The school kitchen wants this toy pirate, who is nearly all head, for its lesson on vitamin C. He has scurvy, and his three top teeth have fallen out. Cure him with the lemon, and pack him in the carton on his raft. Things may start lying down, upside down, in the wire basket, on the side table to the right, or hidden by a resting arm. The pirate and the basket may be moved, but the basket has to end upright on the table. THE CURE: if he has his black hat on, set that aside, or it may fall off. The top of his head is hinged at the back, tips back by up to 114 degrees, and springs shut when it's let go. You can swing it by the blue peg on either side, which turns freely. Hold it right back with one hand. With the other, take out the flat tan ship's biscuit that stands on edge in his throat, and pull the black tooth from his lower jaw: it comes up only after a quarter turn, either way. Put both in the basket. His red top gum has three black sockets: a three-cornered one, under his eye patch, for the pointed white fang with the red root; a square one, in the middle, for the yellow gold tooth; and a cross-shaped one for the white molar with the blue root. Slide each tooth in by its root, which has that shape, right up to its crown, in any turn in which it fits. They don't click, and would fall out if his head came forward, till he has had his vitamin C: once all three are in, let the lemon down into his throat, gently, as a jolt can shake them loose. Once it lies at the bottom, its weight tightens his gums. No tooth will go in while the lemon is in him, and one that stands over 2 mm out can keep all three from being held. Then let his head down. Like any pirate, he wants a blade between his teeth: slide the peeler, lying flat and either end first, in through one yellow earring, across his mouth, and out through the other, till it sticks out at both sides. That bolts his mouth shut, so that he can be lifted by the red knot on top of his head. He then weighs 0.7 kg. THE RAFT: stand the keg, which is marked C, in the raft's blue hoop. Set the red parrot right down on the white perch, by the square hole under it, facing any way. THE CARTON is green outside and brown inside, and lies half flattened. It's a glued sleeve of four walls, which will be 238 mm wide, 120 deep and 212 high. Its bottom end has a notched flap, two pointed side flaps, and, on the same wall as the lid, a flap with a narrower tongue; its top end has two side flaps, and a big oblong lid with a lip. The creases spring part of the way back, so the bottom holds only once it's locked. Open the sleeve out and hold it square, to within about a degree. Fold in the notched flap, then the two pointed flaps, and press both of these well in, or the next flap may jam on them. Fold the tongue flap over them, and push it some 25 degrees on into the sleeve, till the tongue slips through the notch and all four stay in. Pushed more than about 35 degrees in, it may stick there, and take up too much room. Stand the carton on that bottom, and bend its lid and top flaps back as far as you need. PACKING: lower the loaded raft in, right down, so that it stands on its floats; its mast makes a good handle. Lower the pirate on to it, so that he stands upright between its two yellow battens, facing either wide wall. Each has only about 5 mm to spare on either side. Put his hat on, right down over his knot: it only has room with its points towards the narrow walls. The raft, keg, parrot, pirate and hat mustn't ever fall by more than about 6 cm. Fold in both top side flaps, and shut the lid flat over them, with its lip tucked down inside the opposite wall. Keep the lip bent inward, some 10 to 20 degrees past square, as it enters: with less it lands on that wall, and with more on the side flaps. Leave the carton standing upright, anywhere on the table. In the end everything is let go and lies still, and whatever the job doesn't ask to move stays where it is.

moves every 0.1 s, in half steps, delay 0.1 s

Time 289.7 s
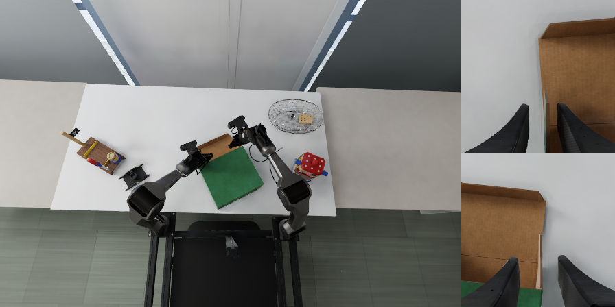C571 R515739354480594528582501558033 L461756328484596524592506539025

R503546495481504485500 L516432489
R500548494484504488500 L517424487509508495500
R494544495489502491500 L518420482515516494500
R493538498492500494500 L516424485515518494500
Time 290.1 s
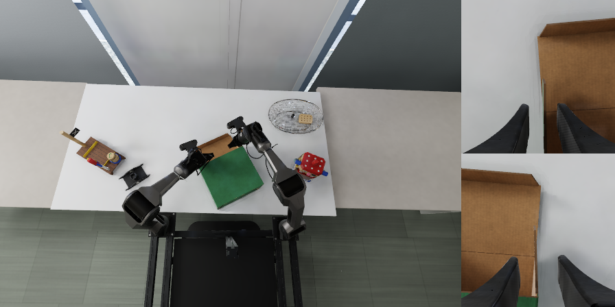C571 R516746353486597520583500556033 L463746326486595527593503536025

R492540502494500495500 L515422487521526494500
R491542505 L515422487527532494500
R490548507 L516418485531538493500
R486550510 L514420483531540493500
